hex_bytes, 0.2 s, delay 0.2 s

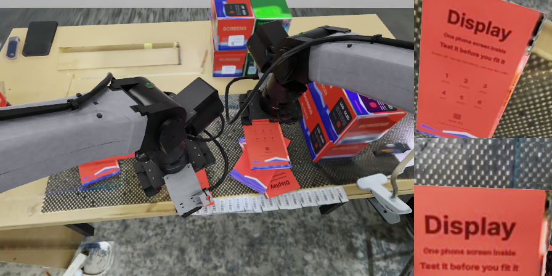R 142 471 353, -1 97 24, 100 -1 8, 82. L -49 477 215, 5 99 13, -88 10 -46, 93. Camera 555, 2 84 54, 100 -2 0

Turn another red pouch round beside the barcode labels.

80080080080080080031080C7FA80180280B805000
